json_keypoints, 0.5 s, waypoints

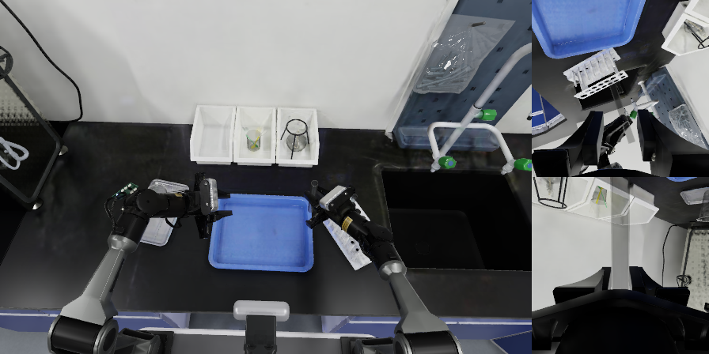R 374 -142 283, 75 61 -26, -65 76 -10, 19. L 314 93 309, 35 -72 -59, 92 15 36, 32. Camera -88 -5 1052, 55 0 -83, 2 -100 2
{"right": {"points": [283.7, -214.9, 313.1, 386.6, -156.8, 284.5, 361.4, -127.2, 280.6]}, "left": {"points": [272.0, 180.2, 379.9, 338.0, 97.1, 318.0, 289.6, 89.3, 299.2]}}

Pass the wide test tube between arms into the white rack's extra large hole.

{"right": {"points": [264.4, -279.2, 305.9, 374.1, -239.2, 275.5, 362.0, -216.0, 273.7]}, "left": {"points": [271.8, 179.1, 372.9, 332.4, 93.7, 308.7, 283.0, 86.9, 292.5]}}
